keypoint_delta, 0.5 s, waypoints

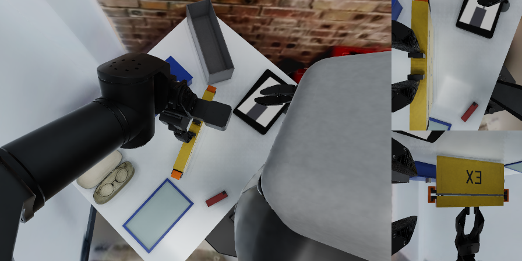R 195 723 250, -100 0 -3, 0 -100 0, 68. L -7 670 138, 24 97 -10, -38 -1 -93, 44. Camera 854, 0 98 19, 100 0 0

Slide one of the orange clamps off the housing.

R500500500500496500500505500 L503499515499500526478499437
